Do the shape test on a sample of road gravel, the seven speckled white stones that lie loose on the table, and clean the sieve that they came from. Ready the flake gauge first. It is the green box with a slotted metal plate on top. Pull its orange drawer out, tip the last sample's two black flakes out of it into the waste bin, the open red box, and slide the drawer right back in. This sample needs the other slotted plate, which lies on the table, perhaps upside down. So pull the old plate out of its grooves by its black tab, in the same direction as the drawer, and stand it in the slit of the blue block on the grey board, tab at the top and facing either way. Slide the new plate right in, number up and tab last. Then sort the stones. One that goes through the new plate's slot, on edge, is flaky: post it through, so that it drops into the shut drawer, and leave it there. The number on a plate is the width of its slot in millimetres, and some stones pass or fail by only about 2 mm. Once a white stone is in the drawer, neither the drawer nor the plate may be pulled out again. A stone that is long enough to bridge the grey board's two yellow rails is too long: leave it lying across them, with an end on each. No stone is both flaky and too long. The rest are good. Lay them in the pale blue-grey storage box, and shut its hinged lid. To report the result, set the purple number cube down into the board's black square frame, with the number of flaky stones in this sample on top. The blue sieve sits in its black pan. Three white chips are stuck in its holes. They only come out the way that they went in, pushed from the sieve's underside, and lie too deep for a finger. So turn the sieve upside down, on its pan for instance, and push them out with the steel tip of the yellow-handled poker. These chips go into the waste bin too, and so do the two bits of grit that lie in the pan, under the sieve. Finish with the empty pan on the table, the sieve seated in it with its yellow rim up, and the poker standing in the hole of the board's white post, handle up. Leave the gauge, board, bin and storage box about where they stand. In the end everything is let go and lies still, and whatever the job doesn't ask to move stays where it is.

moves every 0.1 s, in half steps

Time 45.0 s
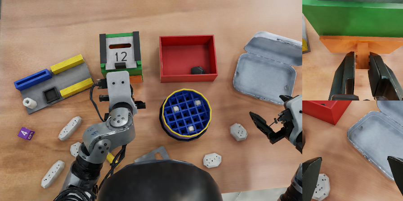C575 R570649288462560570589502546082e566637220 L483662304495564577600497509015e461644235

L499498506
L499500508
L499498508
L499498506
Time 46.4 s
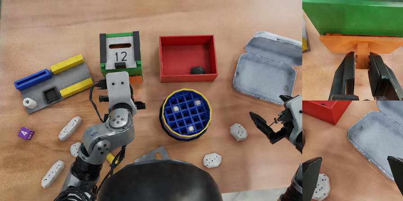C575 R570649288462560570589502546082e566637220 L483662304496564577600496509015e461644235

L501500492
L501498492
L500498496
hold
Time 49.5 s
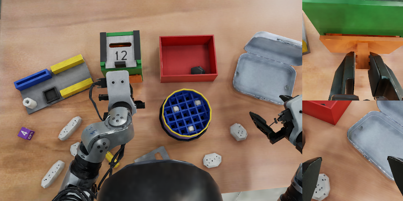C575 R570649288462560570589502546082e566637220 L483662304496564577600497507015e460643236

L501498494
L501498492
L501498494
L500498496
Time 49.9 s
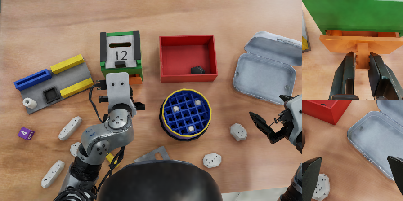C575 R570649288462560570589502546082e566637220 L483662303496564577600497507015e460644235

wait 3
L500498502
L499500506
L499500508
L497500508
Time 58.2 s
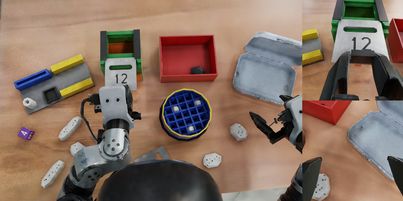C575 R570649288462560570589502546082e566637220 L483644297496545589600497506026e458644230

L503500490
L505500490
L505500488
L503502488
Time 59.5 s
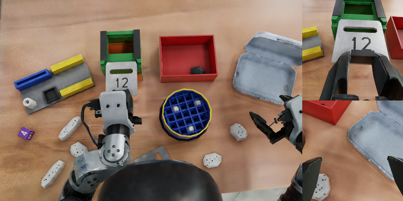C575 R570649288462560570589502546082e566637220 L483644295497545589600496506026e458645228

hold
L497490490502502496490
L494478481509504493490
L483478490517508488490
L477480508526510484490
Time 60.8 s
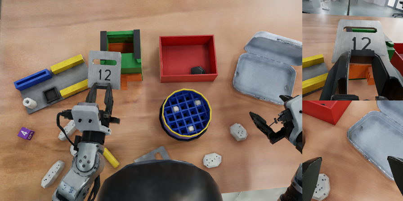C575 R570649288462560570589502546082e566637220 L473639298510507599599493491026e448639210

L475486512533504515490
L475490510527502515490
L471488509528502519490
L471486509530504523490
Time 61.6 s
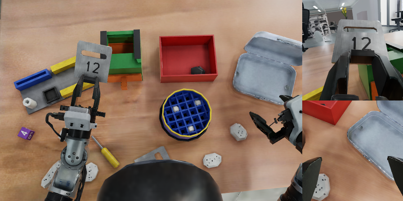C575 R570649288462560570589502546082e566637220 L466636301518479596597518486026e447639212

L465486511530504539490
L465488511528504539490
L463488509526504539490
L463490509524504540490
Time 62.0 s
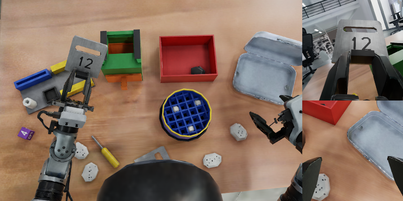C575 R570649288462560570589502546082e566637220 L462634303527469591590542487026e445639218

L463490509522504542490
L463490509518504544490
L463492509516504544490
L463492509514504544490e485484535
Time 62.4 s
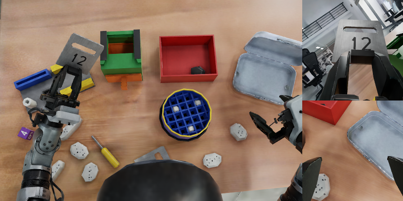C575 R570649288462560570589502546082e566637220 L458633305540468586576565489026e442636224

L463492509512504543490
L461492506510502545490
L461492506508502547490
L463494507506502545490
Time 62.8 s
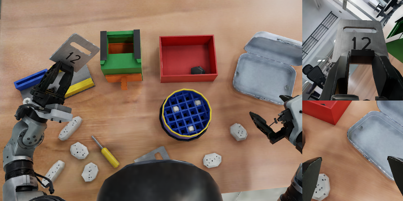C575 R570649288462560570589502546082e566637220 L453633307551476582554583490026e439632231

L463492509506502543490
L463494507504502543490
L463494507502502544490
L463496505500502544490
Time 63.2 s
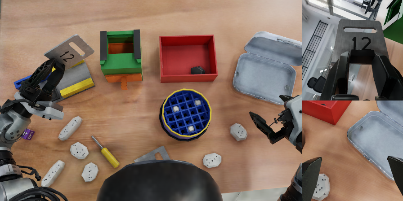C575 R570649288462560570589502546082e566637220 L449633308559491580530595489026e436626236

L463494505500502544490
L463496505498502544490
L465498505496502544490
L466502503492502543490
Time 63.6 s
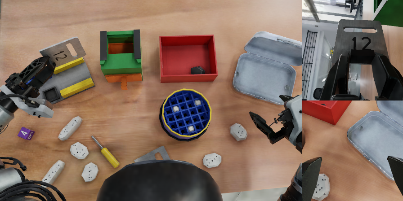C575 R570649288462560570589502546082e566637220 L445633309563509577502599487026e433618240

L466502503492500541490
L466500503490500541490
L467498505490500541490
L467496505490500543490
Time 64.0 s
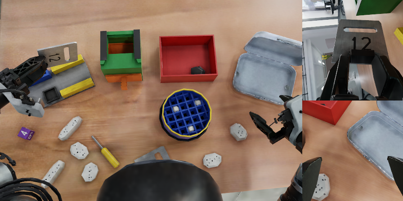C575 R570649288462560570589502546082e566637220 L441635309560531574476595480026e431612242

L466500503490498543490
L466498503490498543490
L467494505492498541490
L467494505490498541490
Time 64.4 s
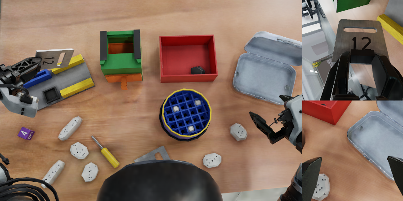C575 R570649288462560570589502546082e566637220 L437637309551552569452583473026e431608242

L466498503488498541490
L466496503488498543490
L464498501488496543490
L466500501488496541490
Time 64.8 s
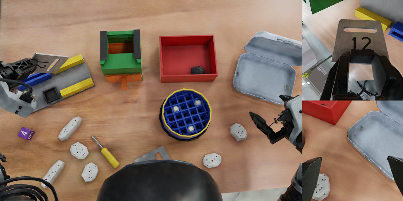C575 R570649288462560570589502546082e566637220 L432640308535570562432564466026e431605243

L468496503490496539490
L477488506496496524490e498480500
L476492502494496524490e498480500
L476494502494494524490
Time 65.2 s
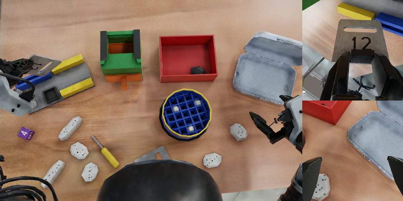C575 R570649288462560570589502546082e566637220 L429641308521580556421548462026e431603244

L482496502494496524490
L480492504494494522490
L482490504496494520490
L484492504496496518490
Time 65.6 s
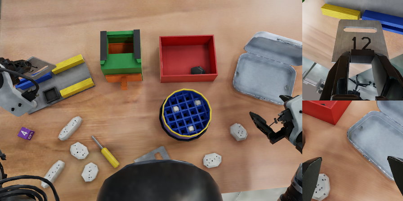C575 R570649288462560570589502546082e566637220 L426642307509586551415533459026e431602245

L484492502496496516490
L484492502496496516490
L484494502496496516490
L485492505499496514490
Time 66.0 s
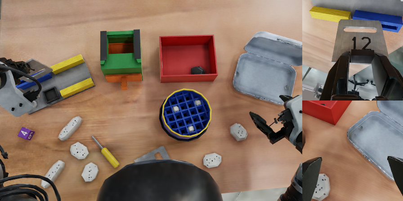C575 R570649288462560570589502546082e566637220 L424643306500589547412522458026e432602246

L485490505499496512490
L485490505499494512490
L487490505499496512490
L487492505499496512490
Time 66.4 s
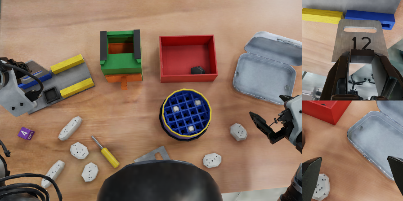C575 R570649288462560570589502546082e566637220 L423644306493590543411513457026e432602247

L487490505501496510490
L485490505501494512490
L485490505501496512490
L486492503499496512490
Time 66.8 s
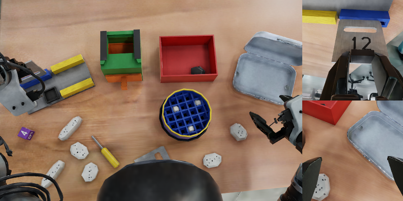C575 R570649288462560570589502546082e566637220 L422644306486590541410505457026e432603247

L486492503499496512490
L488490503499496508490
L491488505504496504490
L493488505504494500490
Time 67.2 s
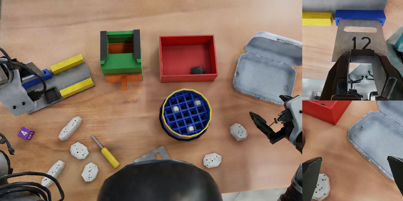C575 R570649288462560570589502546082e566637220 L421645306481590539410499457026e433603248

L493488505504496500490
L493486505504494498490
L495488506506496497490
L496490502
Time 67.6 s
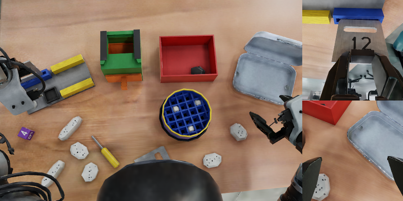C575 R570649288462560570589502546082e566637220 L420644306480590539410499456026e433602248

L498492504
L500494502
hold
hold
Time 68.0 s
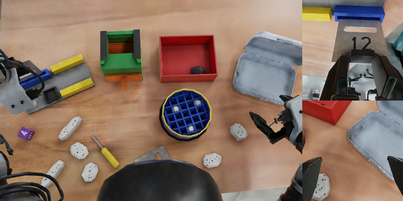C575 R570649288462560570589502546082e566637220 L420643307481589540410501456026e433602248

hold
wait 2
L500504500
L500506502
L498506502
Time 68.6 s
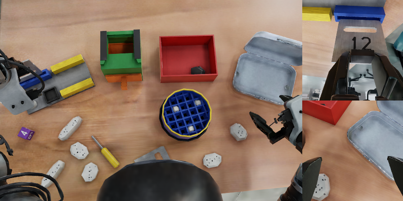C575 R570649288462560570589502546082e566637220 L420643307481589541411501455026e433603247

L498508502
L500510500
L500512500
L502512500
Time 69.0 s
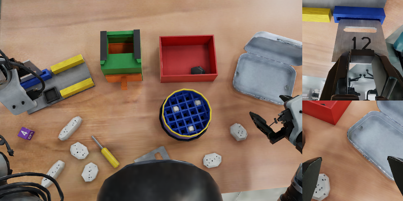C575 R570649288462560570589502546082e566637220 L420645307481589541411502455026e433603247

L502508502
L502506500
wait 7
L500502500
L500504500
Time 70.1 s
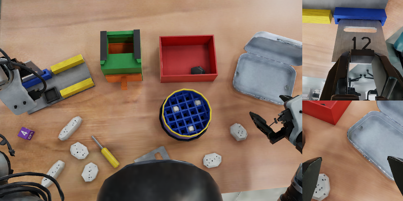C575 R570649288462560570589502546082e566637220 L420646307481589540411501455026e433603248

L500506502
L500508502
L500508502
L498508500
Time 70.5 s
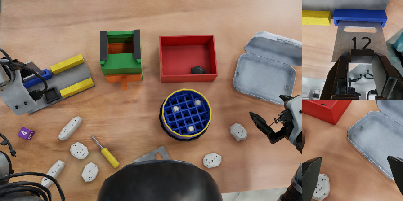C575 R570649288462560570589502546082e566637220 L420647307481589540410501455026e433604248

L500506500
L500508500
L500506502
L500506502
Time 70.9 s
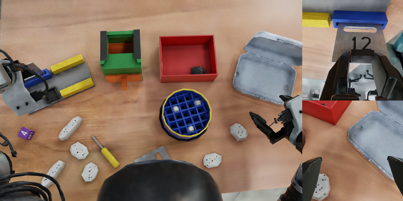C575 R570649288462560570589502546082e566637220 L420648307481590540410501455026e433605247

L500506500
L500508500
L500508500
L500504502
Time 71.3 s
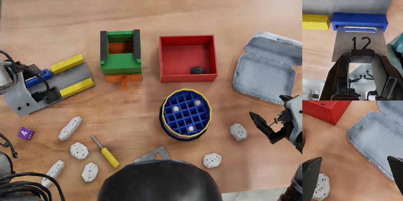C575 R570649288462560570589502546082e566637220 L420650307481590540411501455026e433605247

L500504502
L500506502
L500508500
L500508500
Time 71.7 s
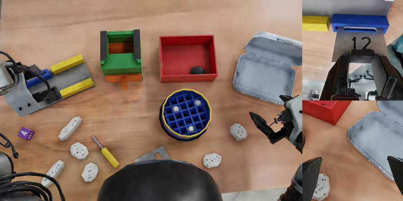C575 R570649288462560570589502546082e566637220 L420651307481590540411501455026e433606247

L500506500
hold
hold
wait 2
L498500500500500500514
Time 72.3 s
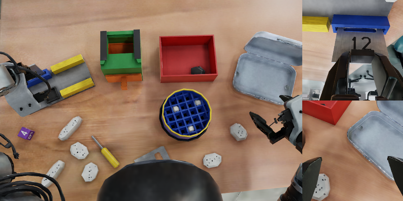C575 R570649288462560570589502546082e566637220 L420651307481589540410501455026e433606247

L498500500500500500512
L501484494500498500510
L505468488
L517466486500500496506
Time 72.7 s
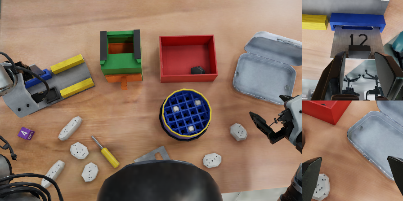C575 R570649288462560570589502546082e566637220 L420649306479589540411500454037e432605246

L527474487499502492506
L534480485499502490500
L534480485499500488500
L534480485499500488500
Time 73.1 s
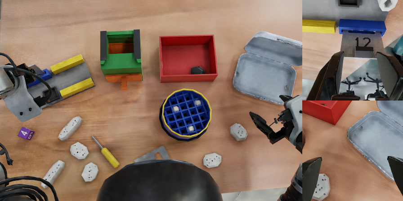C575 R570649288462560570589502546082e566637220 L424646303483591538411503454042e431605244

L535486491499498486500
L535494491497498486500
L535500489497498486500
L537500489497498486500
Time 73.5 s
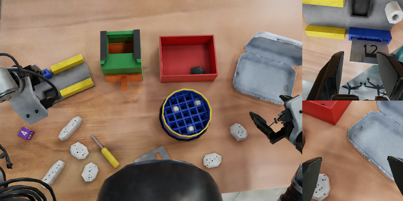C575 R570649288462560570589502546082e566637220 L430646300489593536412508453042e430606242

L537500489497498486500
L535498491499498486500
L535500491499498486500
L525498494499498488500
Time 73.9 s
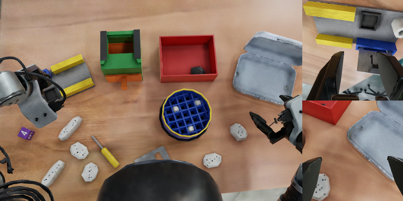C575 R570649288462560570589502546082e566637220 L436647298495594534413513452042e430607241

L527498495499498488500
L529500491497498488500
L533502489497498486500
L533500489497498486500
